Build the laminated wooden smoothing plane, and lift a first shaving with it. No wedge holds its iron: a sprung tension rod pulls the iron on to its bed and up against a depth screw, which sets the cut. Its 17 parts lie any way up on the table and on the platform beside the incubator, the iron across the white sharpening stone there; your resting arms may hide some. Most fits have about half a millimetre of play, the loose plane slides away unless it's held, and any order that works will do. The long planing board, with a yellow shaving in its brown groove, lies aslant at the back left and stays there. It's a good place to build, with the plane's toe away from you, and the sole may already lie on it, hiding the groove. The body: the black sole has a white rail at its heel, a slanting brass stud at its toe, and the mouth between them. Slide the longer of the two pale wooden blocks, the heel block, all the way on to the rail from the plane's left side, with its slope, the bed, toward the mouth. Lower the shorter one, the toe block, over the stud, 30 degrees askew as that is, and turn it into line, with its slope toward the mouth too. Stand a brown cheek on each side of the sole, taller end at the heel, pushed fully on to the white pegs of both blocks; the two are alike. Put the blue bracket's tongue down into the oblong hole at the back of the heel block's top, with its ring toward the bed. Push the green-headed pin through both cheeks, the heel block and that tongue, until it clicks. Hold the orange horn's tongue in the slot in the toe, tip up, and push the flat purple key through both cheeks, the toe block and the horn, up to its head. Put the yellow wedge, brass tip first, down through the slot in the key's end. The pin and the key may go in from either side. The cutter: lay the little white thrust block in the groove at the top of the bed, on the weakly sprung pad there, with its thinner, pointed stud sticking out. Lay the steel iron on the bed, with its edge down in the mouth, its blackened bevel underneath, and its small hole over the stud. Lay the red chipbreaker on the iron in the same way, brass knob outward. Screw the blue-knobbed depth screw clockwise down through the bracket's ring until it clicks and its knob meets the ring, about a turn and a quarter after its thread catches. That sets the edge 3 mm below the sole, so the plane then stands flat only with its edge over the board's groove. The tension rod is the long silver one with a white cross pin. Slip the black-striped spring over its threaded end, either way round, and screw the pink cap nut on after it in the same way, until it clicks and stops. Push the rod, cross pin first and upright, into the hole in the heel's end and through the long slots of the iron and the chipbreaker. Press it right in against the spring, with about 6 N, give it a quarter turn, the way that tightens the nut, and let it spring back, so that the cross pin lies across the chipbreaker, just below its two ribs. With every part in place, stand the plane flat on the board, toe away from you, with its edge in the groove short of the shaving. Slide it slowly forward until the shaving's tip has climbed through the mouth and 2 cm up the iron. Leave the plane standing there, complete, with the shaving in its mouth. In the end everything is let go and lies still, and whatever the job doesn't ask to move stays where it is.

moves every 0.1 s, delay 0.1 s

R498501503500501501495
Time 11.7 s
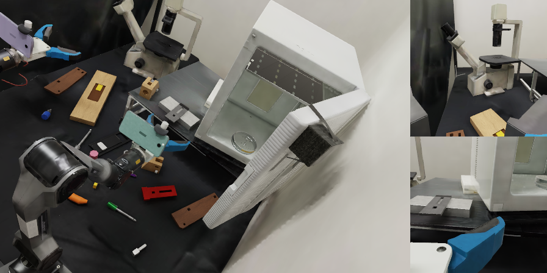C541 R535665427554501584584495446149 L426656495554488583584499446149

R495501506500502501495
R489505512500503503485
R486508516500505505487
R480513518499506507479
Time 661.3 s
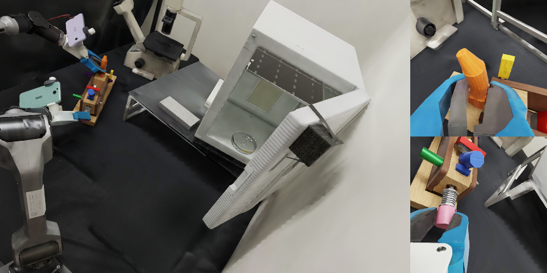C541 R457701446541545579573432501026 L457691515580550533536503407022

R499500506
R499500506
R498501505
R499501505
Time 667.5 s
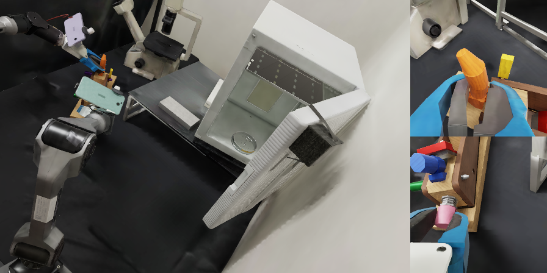C541 R456701453472561574593535507026 L456691516579550536539505408022

R494499501497502530490 L504503491
R494499502497503531490 L504502491
R495499503497503529490 L504503491
R496499503497502528490 L505503491
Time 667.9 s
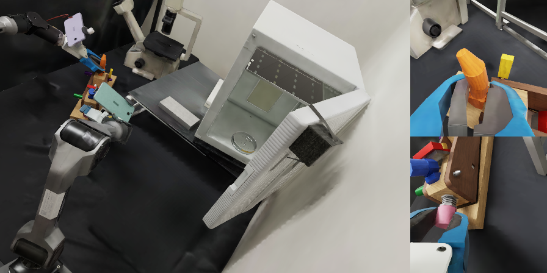C541 R456701453455552572580560506026 L456691516579550536539505408022

R496499503497503523490 L504503491
R497499504497503519490 L504502491
R497499504498504513490 L504503491
R497499504498504509490 L505503491
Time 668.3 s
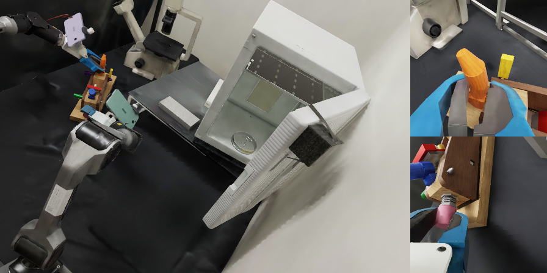C541 R456701452446545571568573506026 L456691516579550536539505408022

R497500505498504506490 L505502491
R497500505498504506490 L504503491
R497500505498504506490 L504503491
R497500504498504505490 L505502491
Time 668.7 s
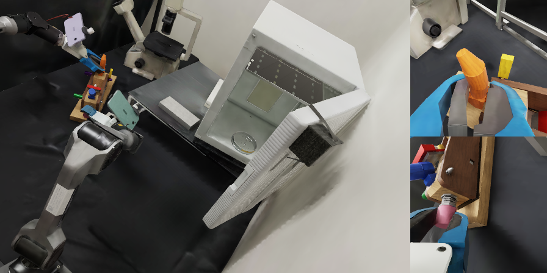C541 R456701452446544571567574505026 L456691516579550536539505408022

R498500504499503504490 L505503491
R498500504499503504490 L504502491
R498500504499503504490 L504502491
R498500503499503504490 L504503492
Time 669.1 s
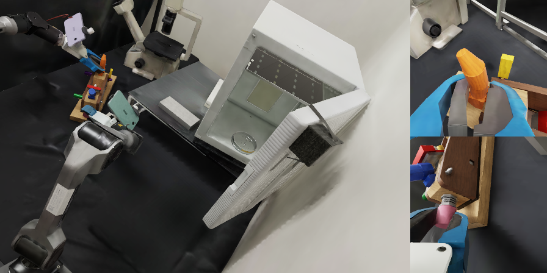C541 R456701453446544572567574505026 L456691516579550536539505408022

R498500502499503504490 L504503492
R498500500498503504490 L504502493
R498499498498503504490 L504503494
R497499497499503503490 L505502495498503501490
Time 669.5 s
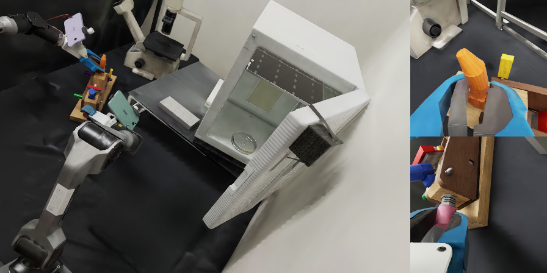C541 R456701453446544572566575504026 L456691516579550536539505408022

R497499496499504503490 L506502496498503501490
R495499498499504503490 L507502495498505500490
R494499499499505502490 L506503495499505500490
R493499499499505502490 L506503496499506500490
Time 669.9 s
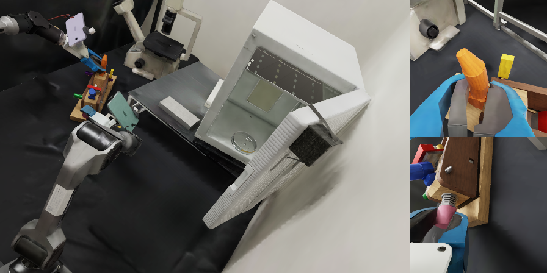C541 R455701452447543573566575503026 L457691516580550533536505407022

R493499500499506502490 L507503496499506500490
R492499500499506503490 L507503496498506500490
R492499500499506503490 L507503496498506500490
R492499500499506503490 L506503496498505500490
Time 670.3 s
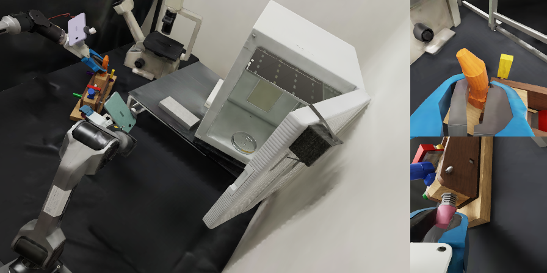C541 R454701452450543575566575500026 L458691516582550529530506405022

R492499500499506503490 L505504496498503500490
R493499500499505502490 L503503496498502500490
R494499499498504502490 L503503496
R495499499498503503490 L503503496
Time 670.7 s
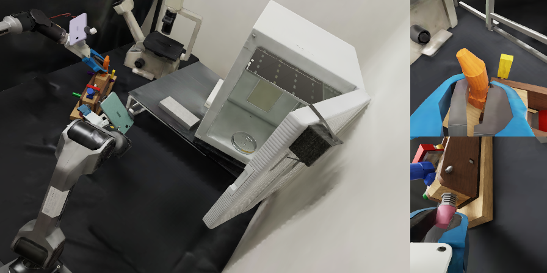C541 R453701452453543577566575498026 L459691516582550527528506404022

R496499499498503503490 L502503496
R496499499498503503490 L502503496
R496499499499503503490 L502503497
R497499499499502503490 L501502497
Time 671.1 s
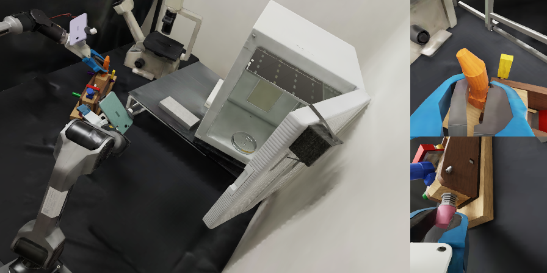C541 R452701452454543578566575497026 L459691516582550527528505404022

R498499499499501503490 L501502497
L501502497
L501502497
R498500499 L500502498
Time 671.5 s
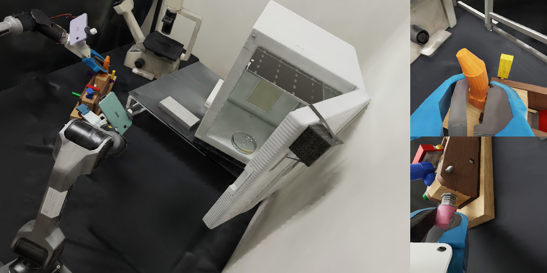C541 R452701452455543578565576496026 L459691516582550526528505404022

R497500499 L500502498
R497500498 L499502499
R496500498 L497502500
R497500498 L497502500
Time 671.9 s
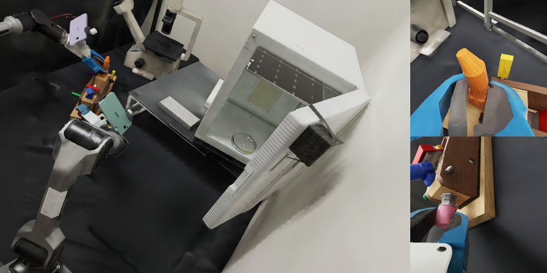C541 R452701452454543578564577495026 L459691515583550526527505404022

R497500499 L496502501
R498500499 L496502502
R498500499 L496502502
R498500500 L496501502
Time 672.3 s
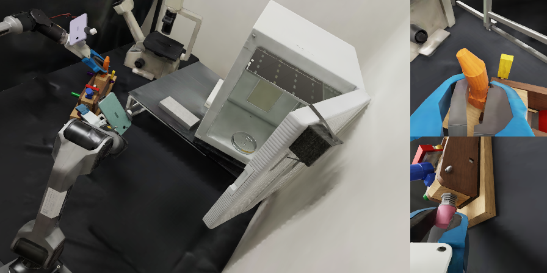C541 R451701451454543578564577495026 L459691515583550526527505404022

L496501502
L496501502
L497502502
L497501502
L497501502
L497501502
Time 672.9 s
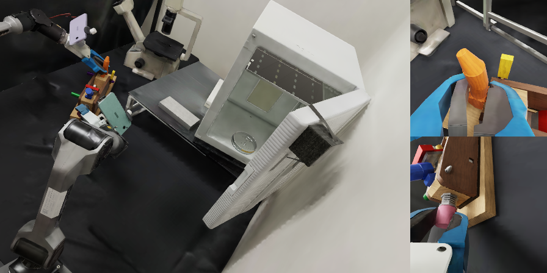C541 R451701451454543578564577495026 L459691515583550525527504404022

L498501501
L498501501
L499501501
R499500500500500499517 L499501501
R499500500500500499517 L499501501
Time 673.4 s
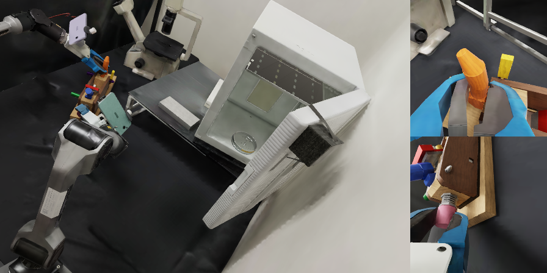C541 R451701451454543578564577495030 L459691515583550525527504404022

R499500500501500499512
R502499500
R504499500
R503500499
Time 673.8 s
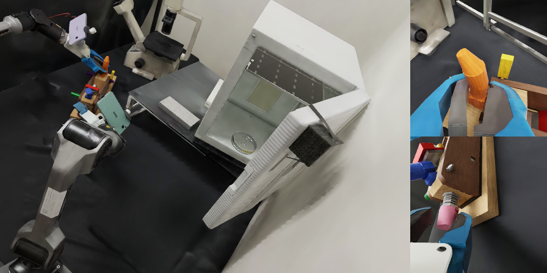C541 R450700452454543578563577495041 L459691515583550525527503404022

R504496494
R507491489
R511485484 L499501501500500501526
R513482480 L499501501500500500526
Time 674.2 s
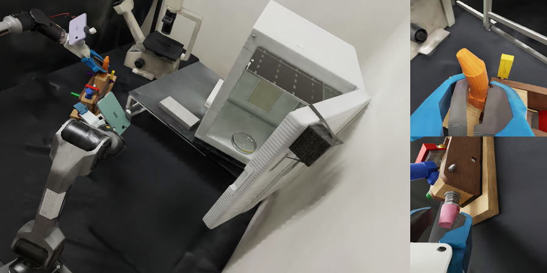C541 R452698449455543578564576495041 L459691515583550524527503404028

R511483480 L493497500500500500518
R509485482 L485491505
R505491488 L477487503502498500500
R502496493 L471485503502498501500
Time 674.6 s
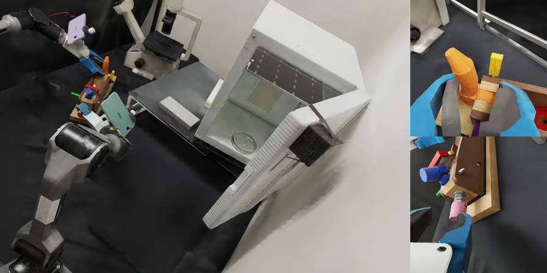C541 R455693444455542579565576496041 L457690511584551521525500403045

R500499496 L476489505503498501500
R500500497 L478491506503498501500
R500499497 L479494507503497501500
R500499498 L479495508502497500500
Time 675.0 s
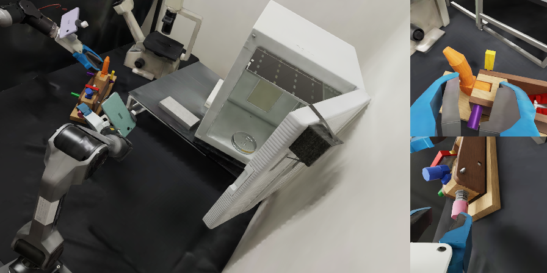C541 R455693443455543578564577496041 L451686509583551521524501403045

L480494510502497500500
L482495511502497500500
L483496510502497501500
L484496510503497501500
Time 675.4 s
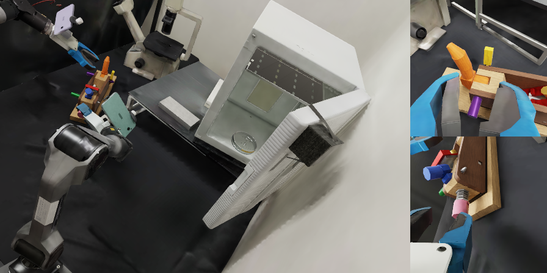C541 R455693443454543578564577496041 L448683508584550521524500403045

L485497510503497501500
L484497510503497501500
L486499511502497501500
L489500512502497500500
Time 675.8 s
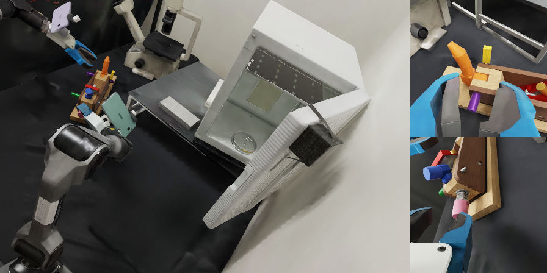C541 R455693443454543578564577496041 L445682507584551521524501403045

L491501513502497500500
L492501513502497501500
L492501513503497501500
L492501514503497501500
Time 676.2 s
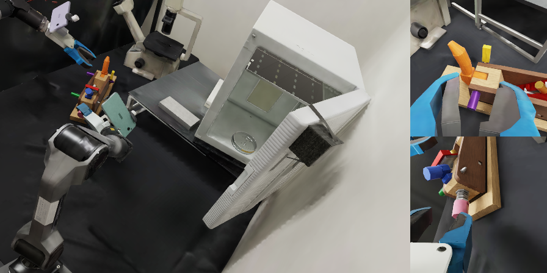C541 R455693443454543578564577496041 L445682507584550521524500403045

L492501513503497501500
L494501512502497500500
L496501509
L498502505
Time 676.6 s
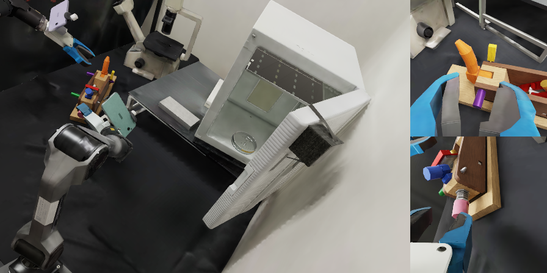C541 R455693443454543578564577496041 L443682509583550524526502404045

L500502501
L501502500
L501502499
L501502499
L501502499
L501502499
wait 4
R499501502500500497500
R499503504501500495500
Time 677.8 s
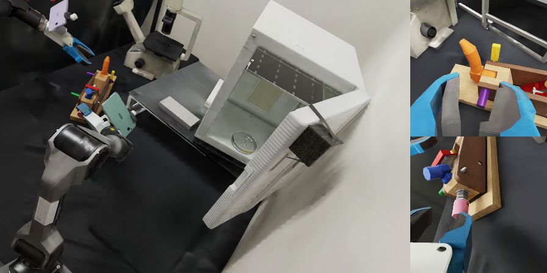C541 R455692443454542578564577496041 L443682510583550524527502404045

R498506508502501489500
R496509512504502483500
R496510515505503479506
R497510516505503478506
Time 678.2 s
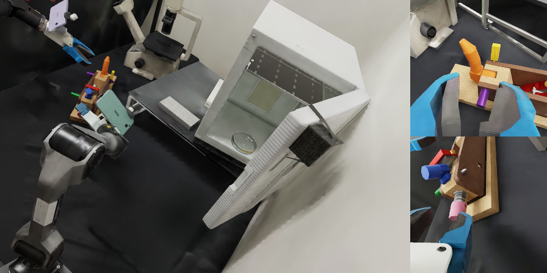C541 R454694446461546580575567498044 L443682510583550524527502404045

R498511515505503478506
R499511513504503479500
R499511512503503483500
R500510511502502488500
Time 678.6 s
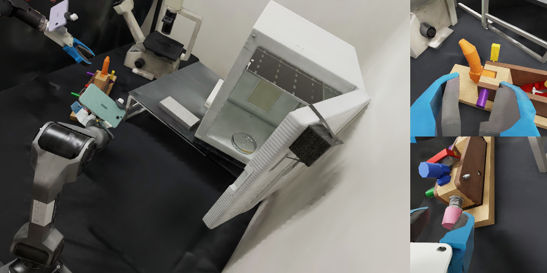C541 R453697450474549583587548499049 L443682510583550524527502404045

R501508508501502492500
R500508508500501495500
R500509508499501497500
R499509509
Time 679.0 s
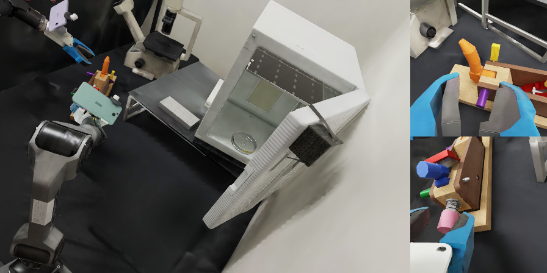C541 R453699452478549584590543499049 L443682510583550524527502404045

R498506508
R498505508
R498505508
R499504507
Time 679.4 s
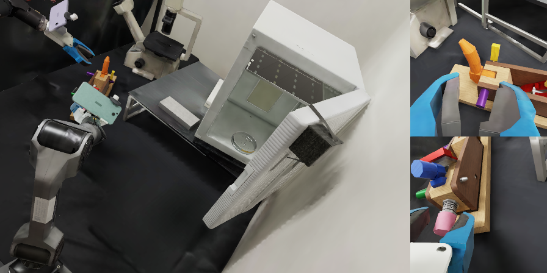C541 R452700454478549584590543499049 L443682510583550524527502404045

R499504505
R499503504
R499503503
R499503503
R499503503
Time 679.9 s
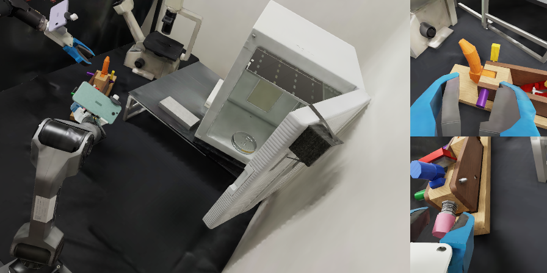C541 R452701454478549584590543498049 L443682510583550524527502404045

R499502502
hold
hold
hold
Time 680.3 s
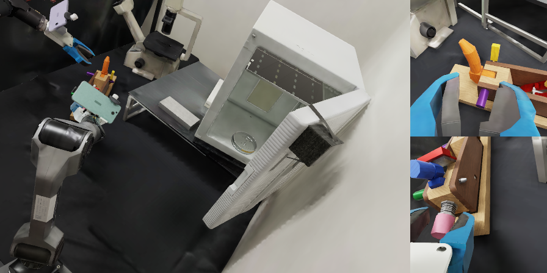C541 R452701455478550584591542498049 L443682510583550524527502404045

hold
R500500501
R500500502
R500500505
R499500507
R499501507
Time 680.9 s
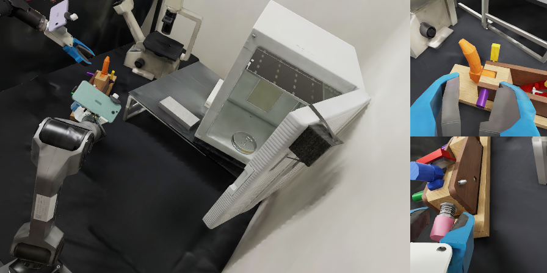C541 R452701457479550584591542498049 L443682510583550524527502404045

R499501507
R499501506
R499500508500499500500
R500500509
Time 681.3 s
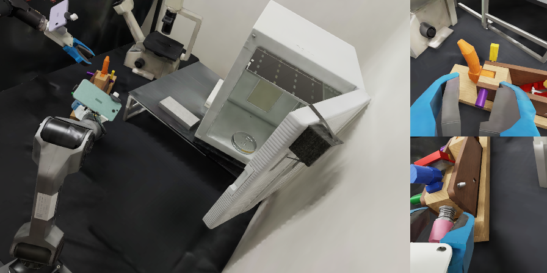C541 R452701458479550584591541498049 L443682510583550524527502404045

R500499509
R499499509
R499498509
R500498510501499500500
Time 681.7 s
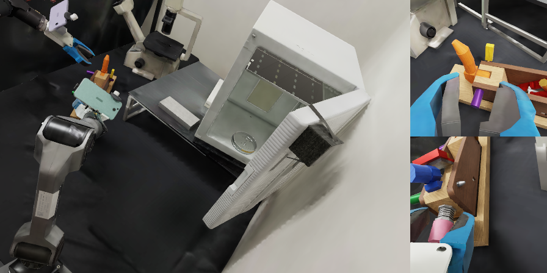C541 R452702460479551584591541498049 L443682510583550524527502404045

R500497510
R499497510
R499497510
R500496510
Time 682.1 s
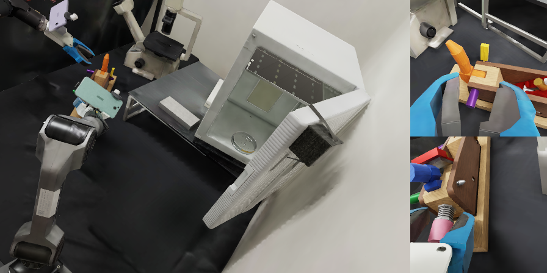C541 R452702463478551583591541499049 L443682510583550524527502404045

R500496509501499501500
R500496508
R499496506
R499496505
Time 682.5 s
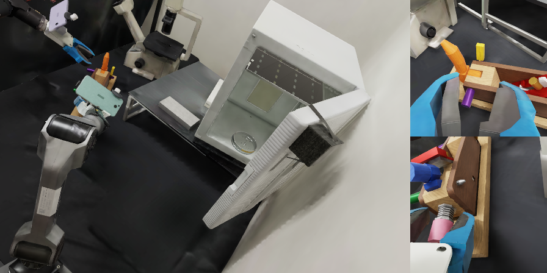C541 R452702464478551583591541499049 L443682510583550524527502404045

R499496504
R500496503
R500496503
R500496503
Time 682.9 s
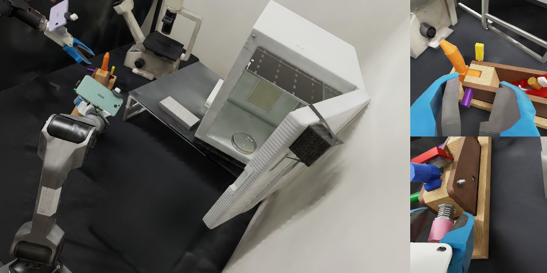C541 R452702465478551583591541500049 L443682510583550524527502404045

R500496503
R499496503
R500496503
R500496503
R500496504
R500496505
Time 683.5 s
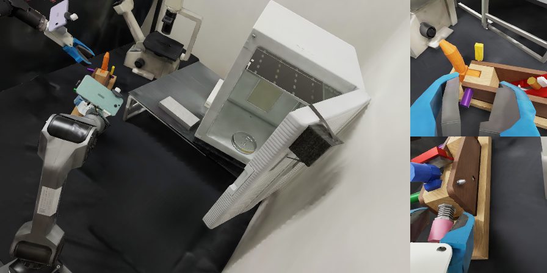C541 R452702465477551583591541500049 L443682510583550524527502404045

R500496507
R500496507
R500495508
R501495508
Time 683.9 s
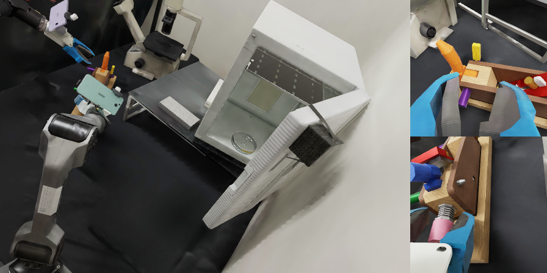C541 R452702467477551583591541500049 L443682510583550524527502404045

R501495508
R501495508
R501495508
R501495509501501500500
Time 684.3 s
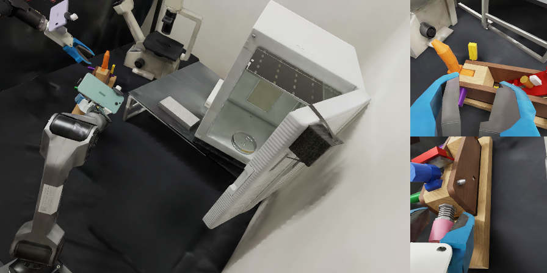C541 R452702468477551583591541500050 L443682510583550524527502404045

R502495509
R502496509
R502496508
R502495508
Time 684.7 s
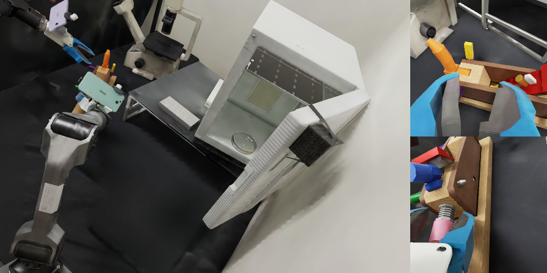C541 R452702471477550583591541500050 L443682510583550524527502404045

R503495508
R503495508500502500500
R502496508
R503495509
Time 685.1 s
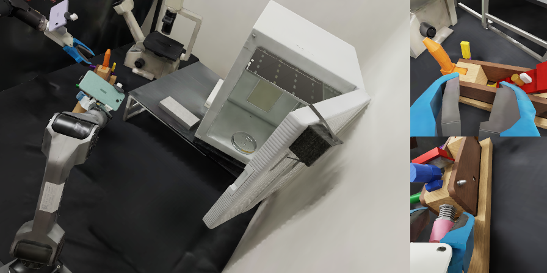C541 R452702472477551583591541500050 L443682510583550524527502404045

R503495509
R503496508
R503496508
R503496507
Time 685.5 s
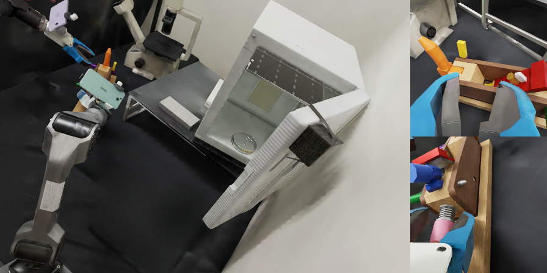C541 R452702474478551583591541499050 L443682510583550524527502404045

R503496506
R503496504
R503496503
R503496502
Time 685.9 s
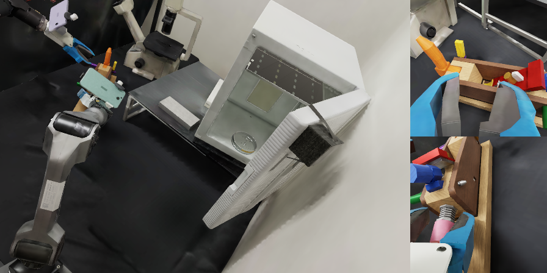C541 R452702475478551583591541499050 L443682510583550524527502404045

R503496502
R503496502
R503497502
R503497502
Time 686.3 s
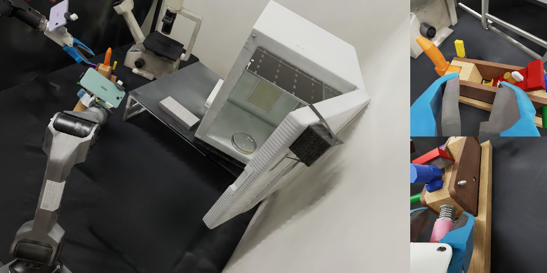C541 R452702475478551583591541499050 L443682510583550524527502404045

R503497501
R502497501
R502497501
R503496498 L494496498
R503496495 L488491496
R504491490 L480485494
R505488484 L474478492
R504484482 L471475490501500500500
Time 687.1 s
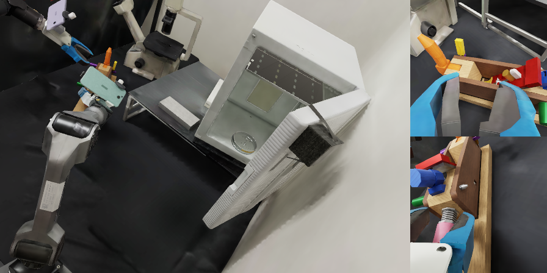C541 R453697475479549585591541499050 L440680509583550524527502404045

R502485481 L470475489502499500500
R502484483 L473479489503497500500
R503482485497499499500 L477482489503497500500
R504480488498499499500 L485488493503498500500
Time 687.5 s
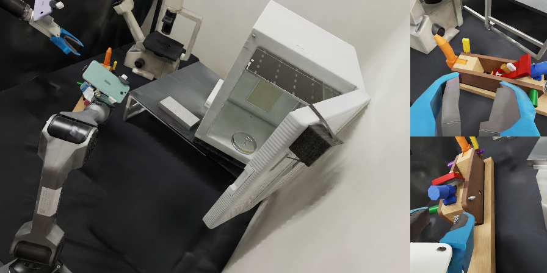C541 R455688472479548585591542498050 L431673506582550528530503405045

R505476492500499498500 L492490499
R505478499504496493500 L495493501
R504480504506494488500 L497494501
R502485510507491483506 L497494501
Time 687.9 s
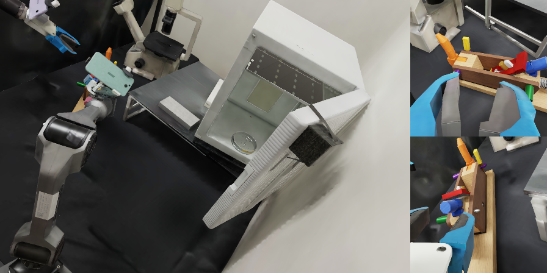C541 R458678473481545587592538500050 L429673505582550529531504405045

R501488514508490481506 L497493501
R502491517508490479505 L498493501
R502496517508490478500 L499495501
R502497517508491478500 L500497500
